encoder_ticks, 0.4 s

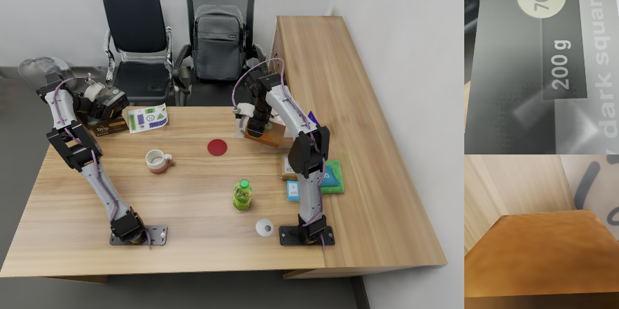R joints 25 123 123 -86 -2 -48, 382 -126 158, 4 7 -100, 95 -30 2, 58. L joints 32 137 131 -68 36 61, 493 503 133, 51 -38 -77, -57 -82 2, 61. Camera -195 -10 945, 50 -2 -87, 0 -100 2
2328,3447,3451,1065,2021,1506,58,2410,3603,3541,1276,2457,2742,61

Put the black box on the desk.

2324,3441,3447,1069,2012,1519,53,2411,3594,3536,1279,2464,2741,55
